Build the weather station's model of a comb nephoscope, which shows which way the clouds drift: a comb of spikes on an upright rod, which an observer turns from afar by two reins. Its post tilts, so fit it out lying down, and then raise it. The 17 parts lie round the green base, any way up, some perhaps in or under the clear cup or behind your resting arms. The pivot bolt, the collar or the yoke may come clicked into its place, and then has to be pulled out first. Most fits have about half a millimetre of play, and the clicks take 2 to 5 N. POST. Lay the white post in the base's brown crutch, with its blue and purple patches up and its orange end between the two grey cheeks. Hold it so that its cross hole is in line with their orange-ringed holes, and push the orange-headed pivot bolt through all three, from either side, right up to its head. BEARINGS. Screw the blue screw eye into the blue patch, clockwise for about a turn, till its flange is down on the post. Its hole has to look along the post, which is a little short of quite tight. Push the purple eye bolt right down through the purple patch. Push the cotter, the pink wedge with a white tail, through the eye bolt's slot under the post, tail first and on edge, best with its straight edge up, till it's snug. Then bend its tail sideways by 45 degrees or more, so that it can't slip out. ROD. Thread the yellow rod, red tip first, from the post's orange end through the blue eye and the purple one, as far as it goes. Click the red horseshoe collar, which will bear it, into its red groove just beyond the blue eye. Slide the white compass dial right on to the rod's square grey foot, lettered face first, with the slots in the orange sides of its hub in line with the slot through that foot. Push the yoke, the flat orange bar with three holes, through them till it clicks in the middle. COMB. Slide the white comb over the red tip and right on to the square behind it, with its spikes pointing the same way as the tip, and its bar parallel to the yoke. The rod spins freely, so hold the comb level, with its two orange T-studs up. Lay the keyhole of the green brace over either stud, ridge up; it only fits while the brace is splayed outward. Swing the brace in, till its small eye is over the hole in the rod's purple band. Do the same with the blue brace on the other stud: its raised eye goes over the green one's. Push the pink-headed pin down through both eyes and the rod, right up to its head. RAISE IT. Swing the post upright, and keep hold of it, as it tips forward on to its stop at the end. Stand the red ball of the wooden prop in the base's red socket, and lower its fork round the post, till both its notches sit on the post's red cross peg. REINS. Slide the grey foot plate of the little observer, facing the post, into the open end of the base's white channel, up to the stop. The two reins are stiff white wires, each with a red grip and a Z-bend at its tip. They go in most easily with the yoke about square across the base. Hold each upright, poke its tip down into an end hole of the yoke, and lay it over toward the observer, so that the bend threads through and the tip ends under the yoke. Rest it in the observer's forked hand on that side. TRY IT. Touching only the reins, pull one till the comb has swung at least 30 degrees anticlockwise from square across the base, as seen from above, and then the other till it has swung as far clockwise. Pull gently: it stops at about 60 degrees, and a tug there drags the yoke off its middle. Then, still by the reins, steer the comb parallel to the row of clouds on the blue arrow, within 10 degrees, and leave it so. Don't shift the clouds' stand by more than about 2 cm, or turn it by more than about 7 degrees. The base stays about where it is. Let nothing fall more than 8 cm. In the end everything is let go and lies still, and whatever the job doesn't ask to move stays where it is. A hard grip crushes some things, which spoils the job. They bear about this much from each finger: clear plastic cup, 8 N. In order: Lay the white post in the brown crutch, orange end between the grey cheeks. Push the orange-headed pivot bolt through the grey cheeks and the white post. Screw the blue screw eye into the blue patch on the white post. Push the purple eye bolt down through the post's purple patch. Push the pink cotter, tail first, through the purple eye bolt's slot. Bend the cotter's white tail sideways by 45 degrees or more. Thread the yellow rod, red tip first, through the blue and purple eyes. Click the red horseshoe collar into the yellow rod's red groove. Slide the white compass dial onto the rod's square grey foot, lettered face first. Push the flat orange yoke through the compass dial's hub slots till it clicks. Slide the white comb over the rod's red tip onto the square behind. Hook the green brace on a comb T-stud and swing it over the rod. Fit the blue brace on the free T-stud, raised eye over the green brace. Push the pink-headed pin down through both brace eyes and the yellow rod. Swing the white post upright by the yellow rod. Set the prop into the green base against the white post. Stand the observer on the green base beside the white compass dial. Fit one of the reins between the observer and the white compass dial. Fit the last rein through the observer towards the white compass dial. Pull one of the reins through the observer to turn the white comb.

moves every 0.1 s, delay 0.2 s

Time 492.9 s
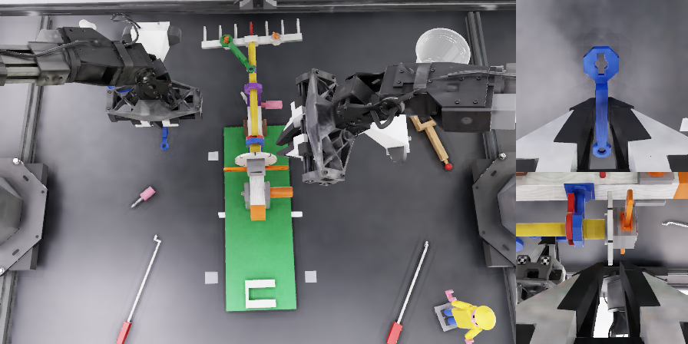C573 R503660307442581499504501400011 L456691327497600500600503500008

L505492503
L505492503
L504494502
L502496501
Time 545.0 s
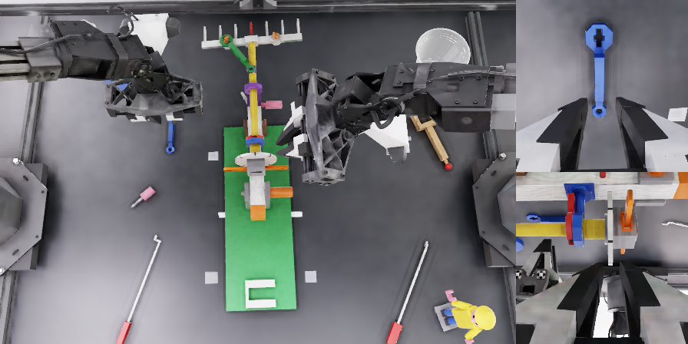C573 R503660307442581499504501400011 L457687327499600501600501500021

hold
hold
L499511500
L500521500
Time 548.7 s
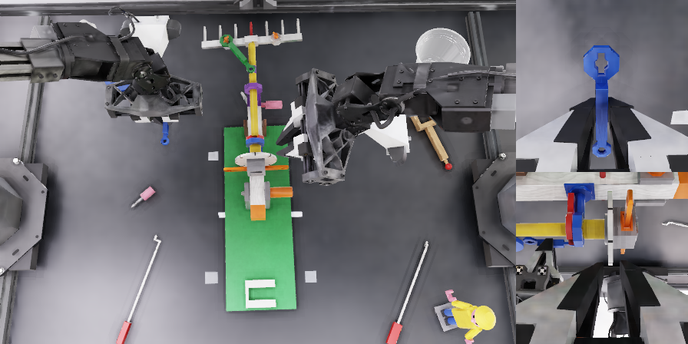C573 R503660307442581499504501400011 L457688327499600500600501500008

L501507500
L501512499
L500516499
L497518497
L496517496
L495516496499501503493
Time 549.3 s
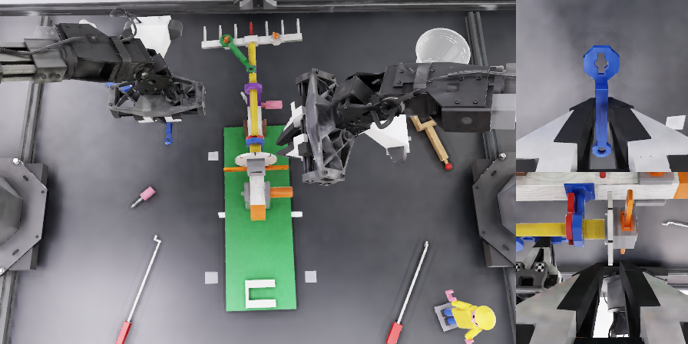C573 R503660307442581499504501400011 L458690328501600502600499500008

L495516496
L495514496
L495515495
L495515495
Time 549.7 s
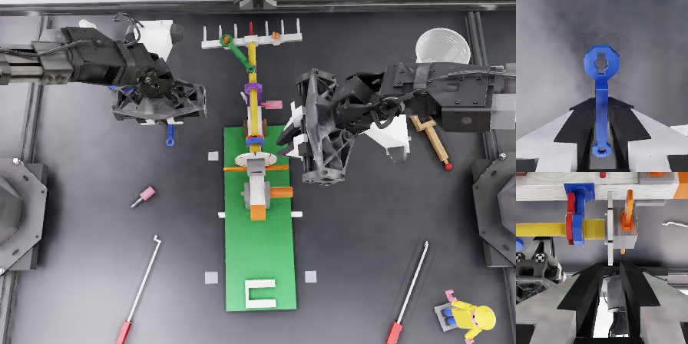C573 R503660307442581499504501400011 L458693328500600502600500500008

L495513495
L495511495
L495509495
L495508495
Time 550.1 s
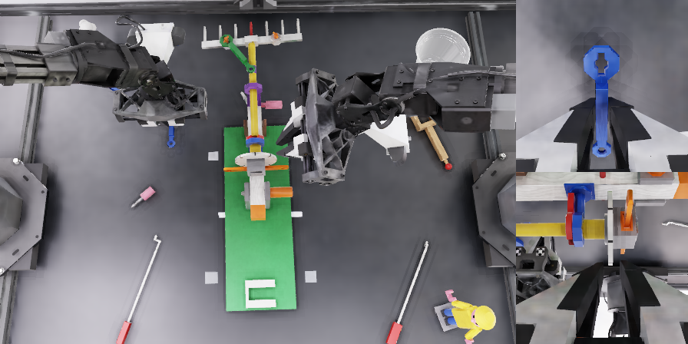C573 R503660307442581499504501400011 L458695328500600502600500500008

L495508495
L495508495
L496506495
L498503497
L499502498
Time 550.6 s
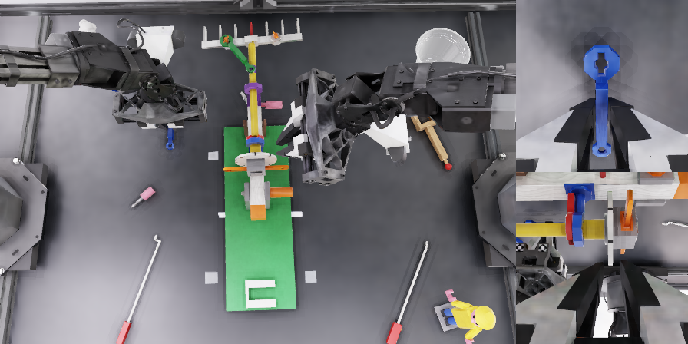C573 R503660307442581499504501400011 L457696328499600501600501500008

hold
hold
hold
hold
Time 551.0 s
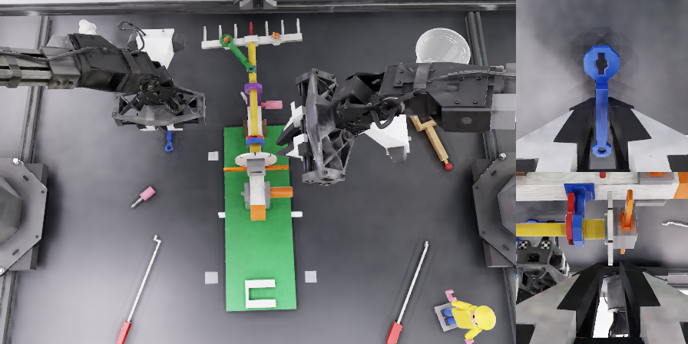C573 R503660307442581499504501400011 L457697327498600501600502499008

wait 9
L500500500500500500514
hold
L500500501500500500496
L500500500500500500490
hold
hold
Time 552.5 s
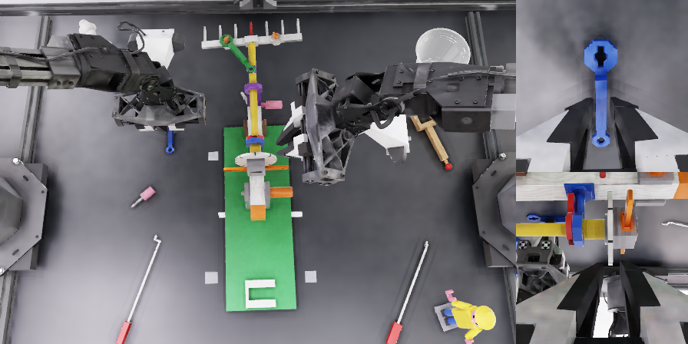C573 R503660307442581499504501400011 L457697327498600501600502499010

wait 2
L500500500500500500509
L500500500500500500509
L500499501500500500506
hold
